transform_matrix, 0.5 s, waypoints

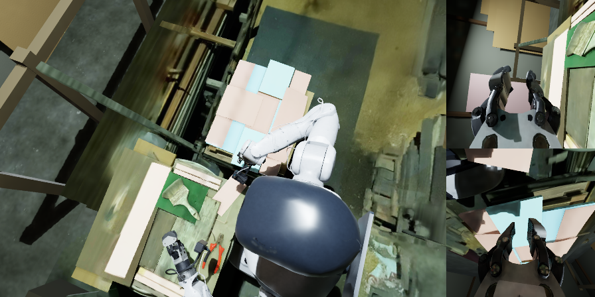R 209 -273 61, 10 -2 -100, 98 -17 10, 25. L 387 161 240, 73 -69 0, -12 -13 -98, 29. Camera 214 18 1296, 9 -25 -96, -93 -36 0
right matrix: 0.168 0.981 0.097 0.209 0.986 -0.168 -0.017 -0.273 -0.001 0.098 -0.995 0.061; gripper: 0.025
left matrix: -0.678 -0.120 0.726 0.387 -0.713 -0.133 -0.688 0.161 0.179 -0.984 0.004 0.240; gripper: 0.029

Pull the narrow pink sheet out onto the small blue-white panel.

right matrix: 0.332 0.943 -0.031 0.167 0.943 -0.332 0.014 -0.168 0.003 -0.034 -0.999 0.049; gripper: 0.026
left matrix: -0.678 -0.120 0.725 0.387 -0.713 -0.132 -0.688 0.161 0.179 -0.984 0.004 0.240; gripper: 0.030
